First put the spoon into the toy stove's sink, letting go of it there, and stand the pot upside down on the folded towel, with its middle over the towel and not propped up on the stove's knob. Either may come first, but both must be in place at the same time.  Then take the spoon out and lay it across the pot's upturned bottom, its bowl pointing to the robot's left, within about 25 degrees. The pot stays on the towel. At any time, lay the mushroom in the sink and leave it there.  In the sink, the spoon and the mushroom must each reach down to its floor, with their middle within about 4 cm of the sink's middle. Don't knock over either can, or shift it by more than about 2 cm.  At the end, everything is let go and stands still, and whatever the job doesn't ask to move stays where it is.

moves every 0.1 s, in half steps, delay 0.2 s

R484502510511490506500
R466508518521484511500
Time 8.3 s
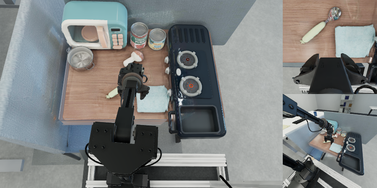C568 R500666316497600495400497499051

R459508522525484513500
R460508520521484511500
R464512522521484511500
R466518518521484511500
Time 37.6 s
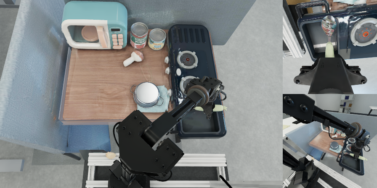C568 R556657306525597499491501400021

R433498524501496512490
R421498531500494513490
R421500531501494512490
R421502531501492512490
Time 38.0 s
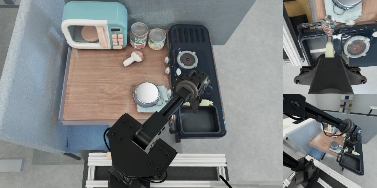C568 R546657310519598500492501400021

R422504529498492512490
R423510530498494512490
R424514533501494512490
R426514534501492512490
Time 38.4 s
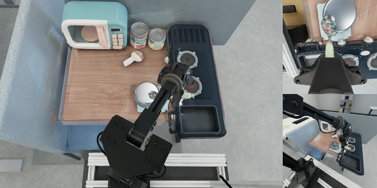C568 R532658316512599502494502400021

R433526526498494512490
R442532517497494510490
R452530511498494508490
R460524508498496508490
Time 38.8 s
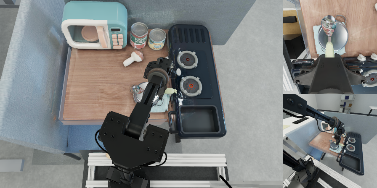C568 R520663321504600500496500400021

R469516504499498506490
R481518501
R488520501
R489520499497498501490
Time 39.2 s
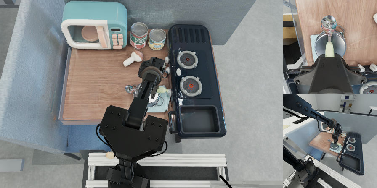C568 R516666323501600501498501400021

R488516496
R490516497499496502490
R492516498
R490516497
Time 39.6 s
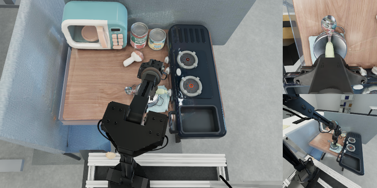C568 R516670323501600500498500400021

R490510497
R490504497
R490504497
R490504497
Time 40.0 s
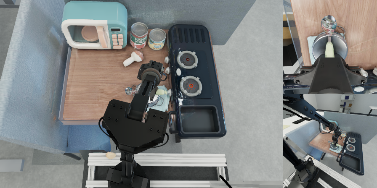C568 R516671323501600501498501400021

R490506497
R490504497
R490504497
R493504496
R494502499
R494502499
R496502498
R496502498
hold
R498500499499498502520
R498500499499500502520
R501502498498500499515
R509494505
R509494505
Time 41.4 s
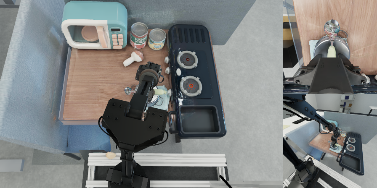C568 R514673322499600499499499400039

R507494504
R504496500
R504498500
R504498502
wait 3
R503462508504498497500
R504428513505498496500
R485444537506488492500
R467478555504476488500
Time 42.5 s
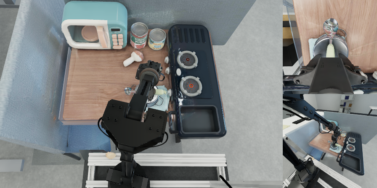C568 R515667324501600501501501400039

R466498539498480495500
R462510539496480495506
R460508551498476490506
R463508541499478493500
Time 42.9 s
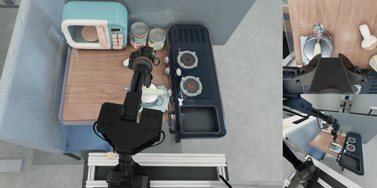C568 R511662333508600505513504401042

R461514541499476493500
R460514551498470490500
R464514540497476492500
R462518539499478493500
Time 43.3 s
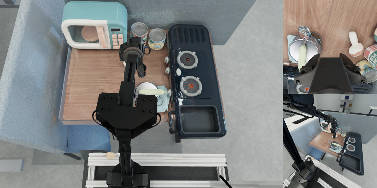C568 R504663344514599509529505404045

R463520541499478493500
R465520538499478493500
R475518518497486496500
R480518512497490496500
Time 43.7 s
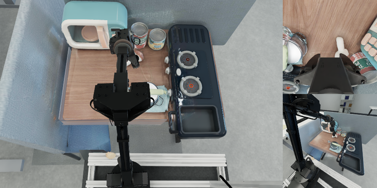C568 R499666352517598513542504409045

R484522514498488495500
R484522514499488497500
R482518513501490498500
R486514511501492498500
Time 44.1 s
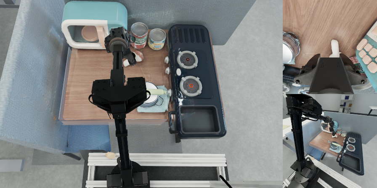C568 R496669355520597512548502412045

R486514509499492497500
R486516511501492498500
R486516511501492498500
R486512509501492498500
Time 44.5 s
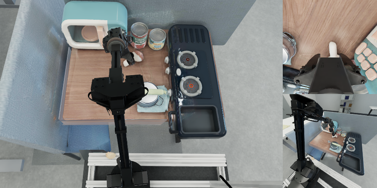C568 R495671357521597513550501414045

R488508505
R490506502
R492504503
R491504500
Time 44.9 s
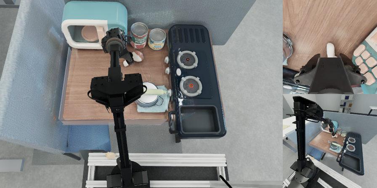C568 R495672358521597514552501415045

R491504500
R492504503
R495504502
hold
hold
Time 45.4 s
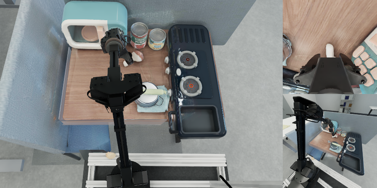C568 R494672358521597514553500415045

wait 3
R507514499498502499500
R513524498497504501500
R514528494496504500500
R514524494496506500500
